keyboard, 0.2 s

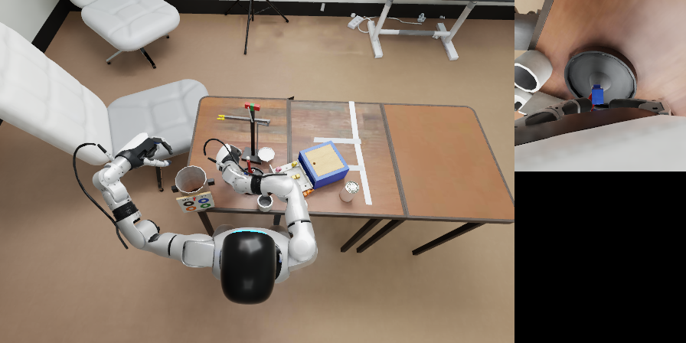R -65 977 547, 43 90 -1, -54 26 80, 19, tips -19 119 167, -20 149 171, -20 111 95, -39 113 88, -57 125 83. L -291 803 503, 77 64 2, 1 -4 100, 24, tips 5 116 169, 5 153 172, 13 112 98, 34 115 95, 53 125 92. Camera 1067, 0 87 49, 100 0 0

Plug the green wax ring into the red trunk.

R> a7 r15 s5 z8 L> z6
